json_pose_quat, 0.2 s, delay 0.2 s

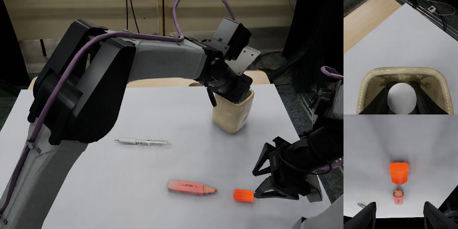R 186 -215 66, 8 52 -85, -99 17 1, 47. L 430 -209 107, 48 -49 -73, -71 -71 0, 24. Camera -126 -25 578, 71 -3 -70, -4 -100 0
{"right": {"position": [0.186, -0.215, 0.066], "rotation": [0.207, -0.618, 0.737, 0.180], "gripper": 0.047}, "left": {"position": [0.430, -0.209, 0.107], "rotation": [0.142, 0.858, -0.357, 0.342], "gripper": 0.024}}

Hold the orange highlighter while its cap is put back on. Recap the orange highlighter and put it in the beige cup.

{"right": {"position": [0.186, -0.216, 0.065]}, "left": {"position": [0.430, -0.210, 0.111], "gripper": 0.039}}
